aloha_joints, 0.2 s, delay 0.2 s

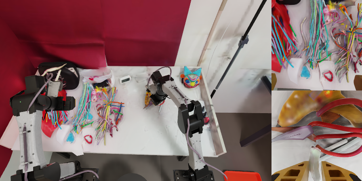R joints 22 130 113 -68 -3 -18, 429 -132 65, 7 8 -99, 64 -77 -2, 14. L joints 13 77 99 -84 7 10, 276 355 309, 49 -1 -87, 1 -100 2, 94. Camera -107 -26 981, 56 3 -83, 2 -100 -2
[0.227, 1.341, 1.726, -1.460, 0.126, 0.180, 1.00, 0.377, 2.269, 1.980, -1.189, -0.044, -0.310, 0.14]

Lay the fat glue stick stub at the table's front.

[0.227, 1.341, 1.726, -1.460, 0.126, 0.180, 1.00, 0.363, 1.992, 1.592, -1.092, -0.030, -0.082, 0.11]
